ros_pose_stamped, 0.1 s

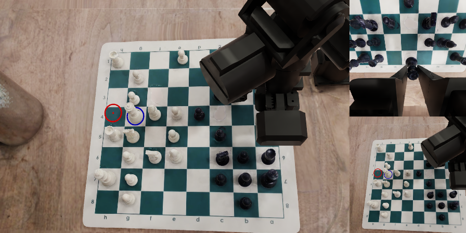R 119 74 64, 0 2 -100, -3 -100 -2, 15. Camera 204 282 575, 12 -34 -93, -99 -1 -13
pose: {position: {x: 0.1189, y: 0.0744, z: 0.0636}, orientation: {x: -1.000, y: 0.017, z: -0.001, w: 0.010}}
gripper: {position: 0.0146}

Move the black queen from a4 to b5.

pose: {position: {x: 0.1196, y: 0.0748, z: 0.0634}, orientation: {x: -1.000, y: 0.017, z: -0.002, w: 0.010}}
gripper: {position: 0.0102}
